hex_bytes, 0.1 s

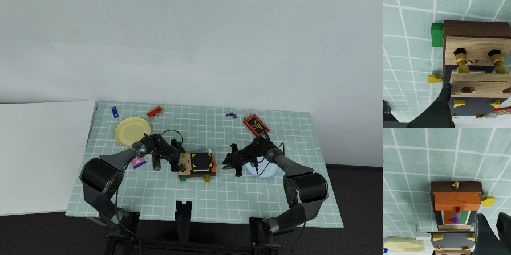R 177 929 379, -50 87 -3, 5 0 -100, 16. L -14 929 401, 51 86 5, -7 -1 100, 80. Camera 1025, 2 85 53, 100 -3 0

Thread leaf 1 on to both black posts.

800800800800800800D76800800800800800800508
